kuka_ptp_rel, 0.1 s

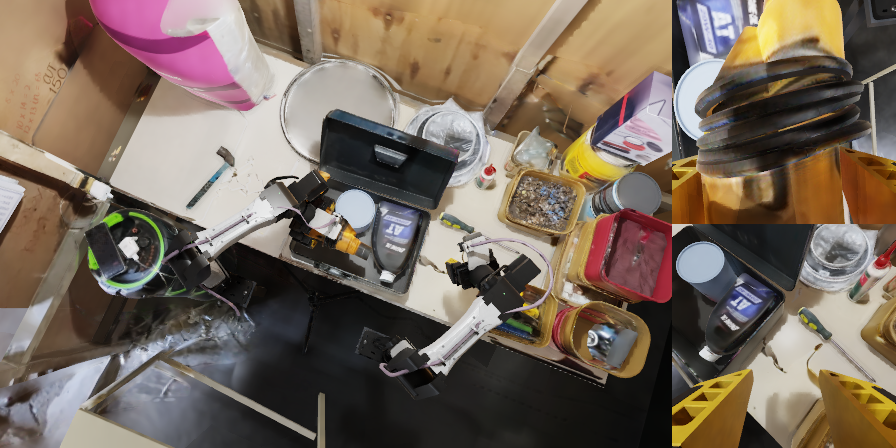R joints -28 84 82 -75 -33 -65, 298 -333 232, 43 39 -81, 67 -74 0, 57. L joints -32 92 76 -60 24 60, 251 44 159, -2 -47 -88, -100 9 -3, 87. Camera 57 -75 1419, 17 7 -98, 37 -93 0

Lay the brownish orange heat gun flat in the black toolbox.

R: GRIP(57.8)
L: PTP_REL {A1 -0.02, A2 -0.14, A3 -0.11, A4 0.14, A5 -0.08, A6 -0.23}
L: GRIP(46.2)
